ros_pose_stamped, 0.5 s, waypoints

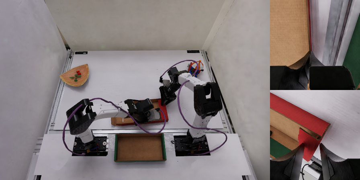R 254 -162 32, -13 45 -89, 27 -84 -46, 35. L 125 -8 23, 3 -39 -92, -100 -8 0, 3. Camera -181 18 937, 51 1 -86, 0 -100 -1
right_pose: {position: {x: 0.2537, y: -0.1618, z: 0.0319}, orientation: {x: -0.960, y: -0.148, z: 0.031, w: 0.237}}
right_gripper: {position: 0.0348}
left_pose: {position: {x: 0.1247, y: -0.0080, z: 0.0227}, orientation: {x: 0.722, y: -0.663, z: 0.144, w: 0.135}}
left_gripper: {position: 0.0025}

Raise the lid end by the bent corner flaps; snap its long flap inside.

right_pose: {position: {x: 0.2546, y: -0.1680, z: 0.0337}, orientation: {x: -0.957, y: -0.026, z: -0.062, w: 0.283}}
right_gripper: {position: 0.0332}
left_pose: {position: {x: 0.1246, y: -0.0079, z: 0.0227}, orientation: {x: 0.722, y: -0.664, z: 0.143, w: 0.135}}
left_gripper: {position: 0.0000}
